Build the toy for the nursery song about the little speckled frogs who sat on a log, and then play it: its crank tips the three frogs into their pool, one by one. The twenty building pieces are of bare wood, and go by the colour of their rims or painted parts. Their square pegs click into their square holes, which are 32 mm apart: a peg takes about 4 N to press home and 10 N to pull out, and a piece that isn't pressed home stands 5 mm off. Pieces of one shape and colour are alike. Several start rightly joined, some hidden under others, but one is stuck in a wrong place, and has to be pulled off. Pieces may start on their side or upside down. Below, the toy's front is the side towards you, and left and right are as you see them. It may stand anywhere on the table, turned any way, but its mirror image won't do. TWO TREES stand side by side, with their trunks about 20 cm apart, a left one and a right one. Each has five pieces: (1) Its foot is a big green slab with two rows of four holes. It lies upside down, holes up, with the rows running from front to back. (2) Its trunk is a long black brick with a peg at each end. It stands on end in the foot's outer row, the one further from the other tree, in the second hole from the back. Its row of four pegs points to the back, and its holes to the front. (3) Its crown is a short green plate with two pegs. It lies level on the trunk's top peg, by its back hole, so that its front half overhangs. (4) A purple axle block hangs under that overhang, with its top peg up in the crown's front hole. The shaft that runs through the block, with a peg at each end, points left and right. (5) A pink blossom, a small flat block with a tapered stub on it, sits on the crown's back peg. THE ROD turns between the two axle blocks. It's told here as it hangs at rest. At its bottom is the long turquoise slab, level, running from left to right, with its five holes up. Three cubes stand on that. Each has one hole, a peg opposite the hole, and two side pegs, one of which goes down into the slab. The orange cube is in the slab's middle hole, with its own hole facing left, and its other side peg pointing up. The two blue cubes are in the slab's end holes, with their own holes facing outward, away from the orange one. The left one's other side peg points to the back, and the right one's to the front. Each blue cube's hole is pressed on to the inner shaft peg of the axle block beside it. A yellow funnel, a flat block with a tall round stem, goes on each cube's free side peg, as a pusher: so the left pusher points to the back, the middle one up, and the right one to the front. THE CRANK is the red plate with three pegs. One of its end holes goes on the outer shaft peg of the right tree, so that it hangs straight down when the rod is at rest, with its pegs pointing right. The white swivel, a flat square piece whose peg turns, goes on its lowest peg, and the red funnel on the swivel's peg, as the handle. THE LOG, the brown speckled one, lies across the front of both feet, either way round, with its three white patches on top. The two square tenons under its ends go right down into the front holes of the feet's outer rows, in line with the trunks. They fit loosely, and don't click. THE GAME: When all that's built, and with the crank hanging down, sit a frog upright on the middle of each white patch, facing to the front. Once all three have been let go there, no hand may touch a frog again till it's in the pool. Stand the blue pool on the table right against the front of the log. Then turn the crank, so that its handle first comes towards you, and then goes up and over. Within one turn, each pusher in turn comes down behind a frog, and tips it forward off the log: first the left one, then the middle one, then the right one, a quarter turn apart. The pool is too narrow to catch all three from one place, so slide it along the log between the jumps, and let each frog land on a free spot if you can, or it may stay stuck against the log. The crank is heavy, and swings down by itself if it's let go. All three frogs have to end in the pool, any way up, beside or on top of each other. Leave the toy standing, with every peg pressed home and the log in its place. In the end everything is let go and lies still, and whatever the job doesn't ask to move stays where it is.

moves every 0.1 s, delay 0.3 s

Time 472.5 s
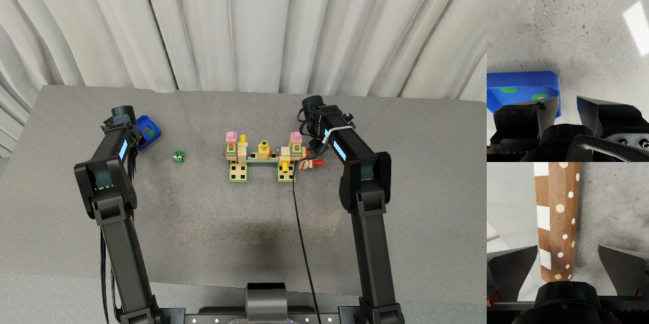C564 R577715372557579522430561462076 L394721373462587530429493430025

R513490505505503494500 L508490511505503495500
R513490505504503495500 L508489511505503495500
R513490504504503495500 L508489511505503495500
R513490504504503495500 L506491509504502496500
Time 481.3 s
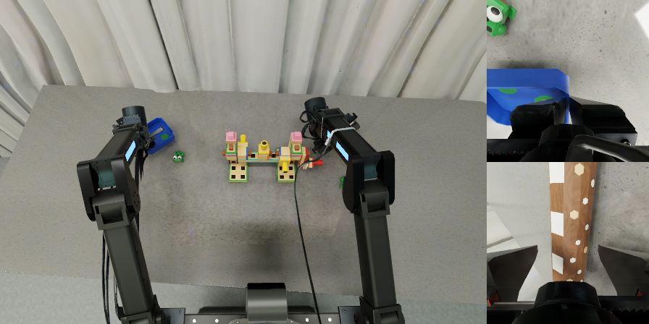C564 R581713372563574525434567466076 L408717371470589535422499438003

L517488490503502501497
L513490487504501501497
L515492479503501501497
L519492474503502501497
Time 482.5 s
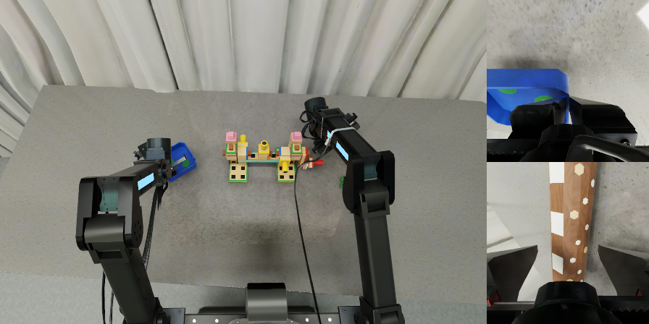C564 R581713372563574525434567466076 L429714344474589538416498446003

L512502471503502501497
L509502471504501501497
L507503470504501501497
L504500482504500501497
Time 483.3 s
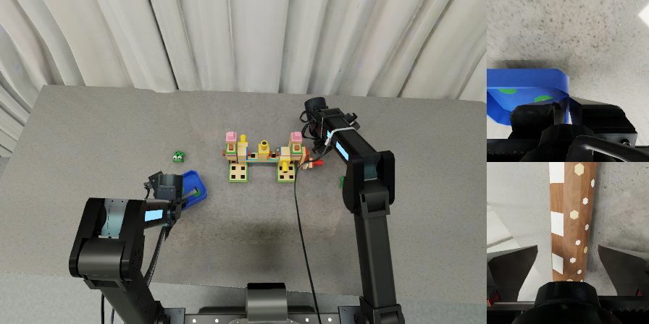C564 R581713372563574525434567466076 L437719321476588540413499451003

L501499492504500501497
L499501497503499501497
L498503500503499501497
L498504500503499501497
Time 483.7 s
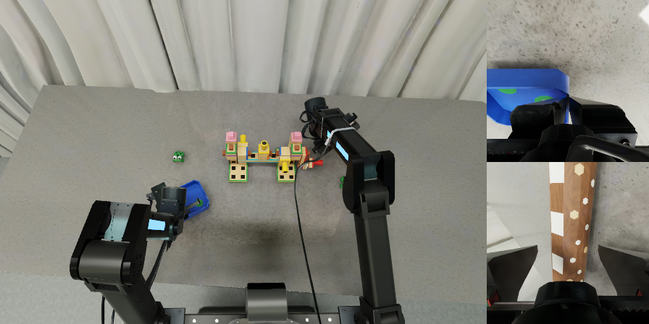C564 R581713372563574525434567466076 L439722314477588541412499453003

L498504500503499501497
L499503501503499501497
L498503502503499501497
L498503502
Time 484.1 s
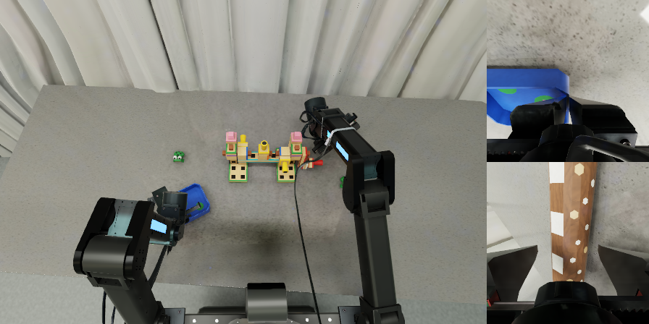C564 R581713372563574525434567466076 L439725312477588542412499453003

L498500503
L498498503
L498497501
L498497501
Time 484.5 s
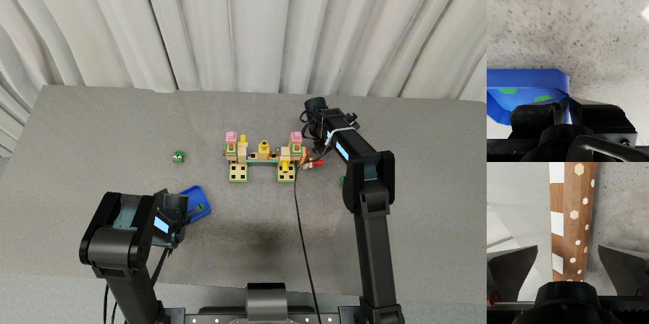C564 R581713372563574525434567466076 L439727312477588543412500453003

L498497501
L498497501
L498497501
L498497501
L498497501
L498498501
hold
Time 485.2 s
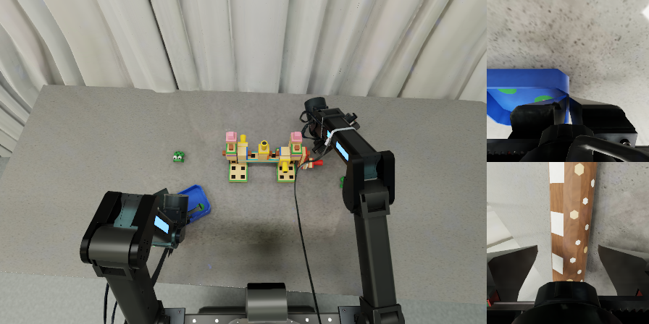C564 R581713372563574525434567466076 L439727312477587543412500453003

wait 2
L500500500500500500517
L500500500500500500517
L500500500500500500513
hold
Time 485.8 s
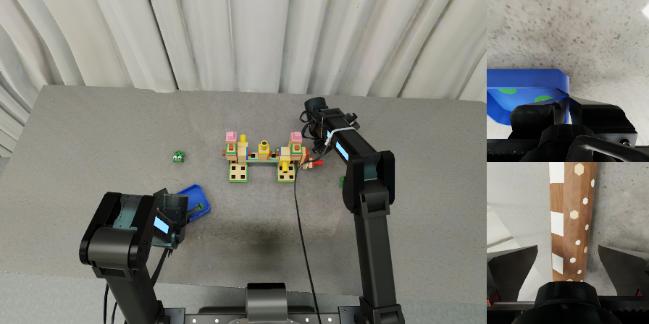C564 R581713372563574525434567466076 L439727312476587544412500453005

hold
hold
hold
R502503500
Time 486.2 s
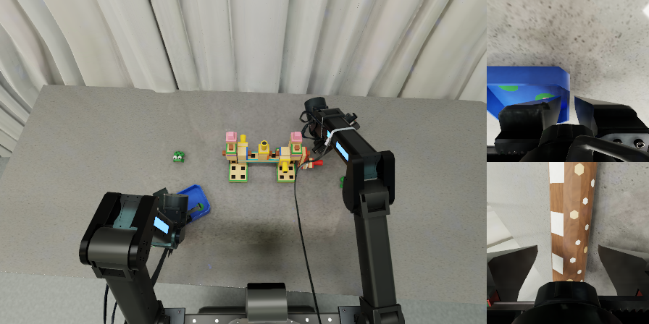C564 R581713372562574525434567466076 L439726313476587544412500452019

R505505501
R508509501500499501500
R512512500
R513513500
R512513501
R507510500
R506509500
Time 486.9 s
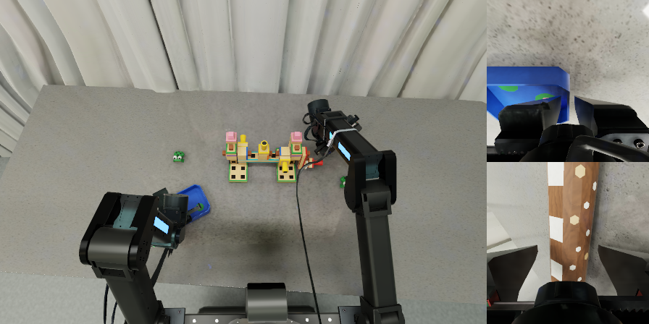C564 R584716372562574525434567466076 L439726312476587544412500452019

R506508499
R507508499
R506506499
R505505499
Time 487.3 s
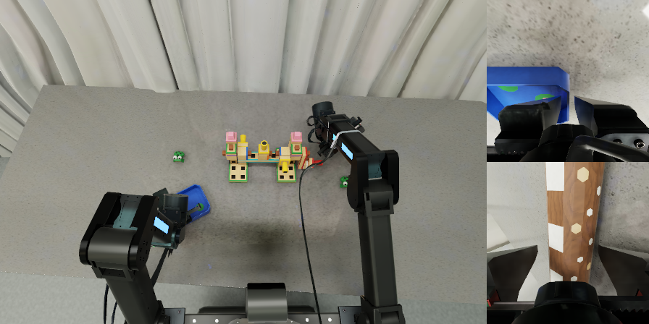C564 R587719372562574525434567466076 L439727312476587544412500452019

R505506497
R506506496
R505502498
R503500500
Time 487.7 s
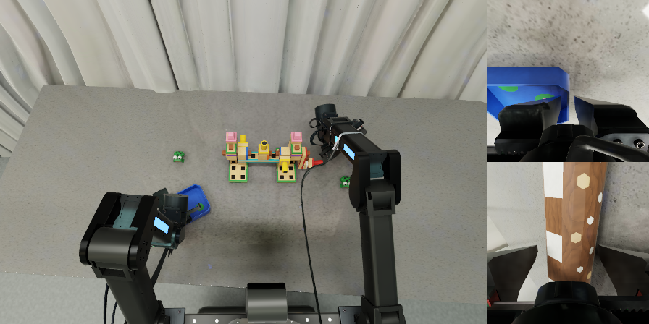C564 R589721371562574525434567465076 L439727312476587544412500452019

hold
R501500500501500502460
R501499500501500502460
R501498501501500501460
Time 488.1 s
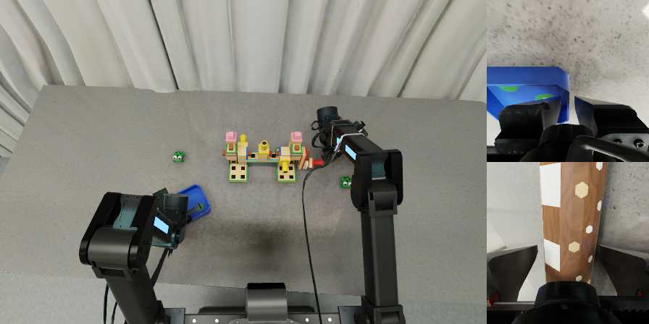C564 R591722371562574525434567465076 L439727312476587544412500452019

R501498501501500501460
R501498501501500501460
R501498501501500501460
R501498501
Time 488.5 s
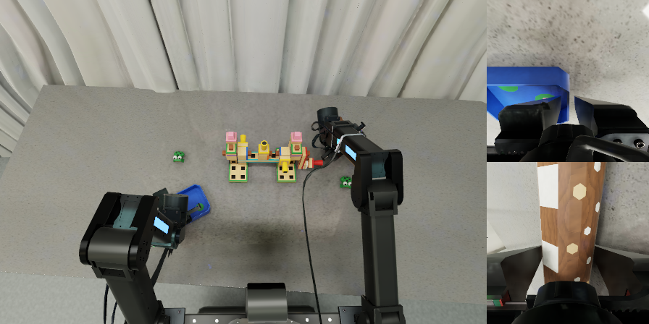C564 R591723370562574525434567465062 L439727312476587544412500452019

R501498501
R501498501
R501498501
R501498501
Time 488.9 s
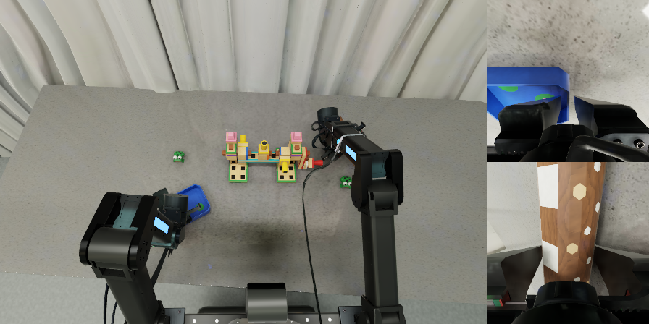C564 R591723370562574525434567465062 L439727312476587544412500452019

R501499501
R501499501
R500498501
R500499501
hold
hold
R501499501
R501499501
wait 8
R500496501 L502495497
R500493501 L503490495
R500487501 L505482491500500500530
R500482500 L506478488500500500530
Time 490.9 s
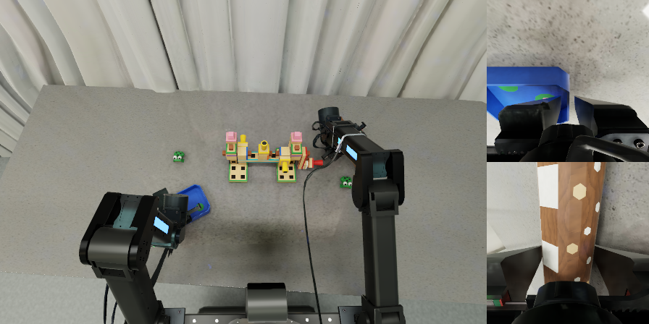C564 R591723370561575525433566466062 L439726312476587544412500452019

R501472497501500497490 L504477505502504501518
R502466493501499496490 L502478523503509501500
R502468488501498495490 L500485536505513501500
R501474485500496495490 L499493538505514501500
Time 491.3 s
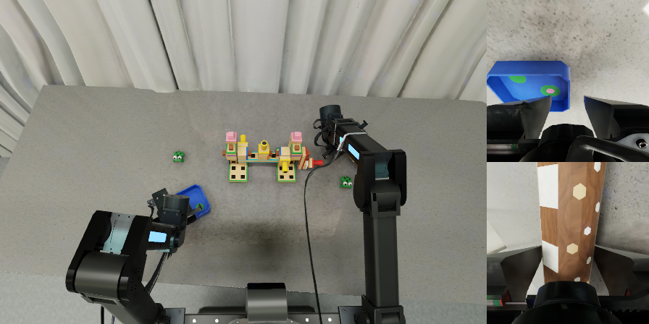C564 R591719370560576526432565466062 L441719310476586545411500454047

R500478485500496495490 L499499538505515501500
R497479483501494495490 L500499541507515501500
R495480481502492496490 L500499542508516501500
R494482482502492496490 L500499538507515501500
